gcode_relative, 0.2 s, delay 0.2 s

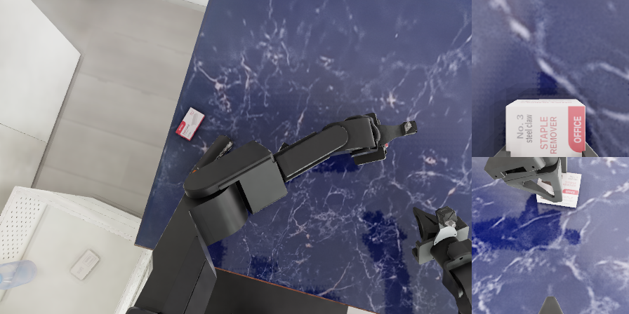R 328 -229 128, 62 44 -65, 58 -82 -1, 0. L 475 -136 23, 17 -40 -90, -91 -41 1, 33. Camera 227 126 1111, 13 3 -99, 24 -97 0

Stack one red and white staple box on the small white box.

T2 G91 G1 X0.5 Y-0.3 Z0.4 A-0.1 B-0.1 C-0.2 S77.2
